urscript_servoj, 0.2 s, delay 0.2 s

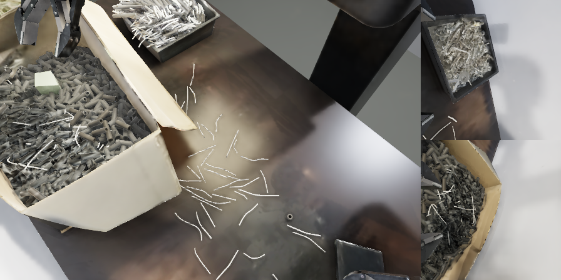R joints 24 -71 -3 -130 -72 35 -14, 408 -277 224, 67 33 -67, 43 -90 -1, 61. L joints 31 11 21 -130 0 42 -34, 359 335 142, 79 -22 -58, -28 -96 -2, 107. Camera 458 180 620, -31 -34 -89, -75 67 0
servoj([0.4141, -1.2468, -0.0540, -2.2739, -1.2551, 0.6066, -0.2499]) # right
rq_move(109) # right
servoj([0.5456, 0.1889, 0.3579, -2.2636, -0.0034, 0.7244, -0.5932]) # left
rq_move(0) # left

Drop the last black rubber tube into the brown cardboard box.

servoj([0.7064, -1.1771, -0.3861, -2.3406, -1.2747, 0.6109, -0.2812]) # right
rq_move(88) # right
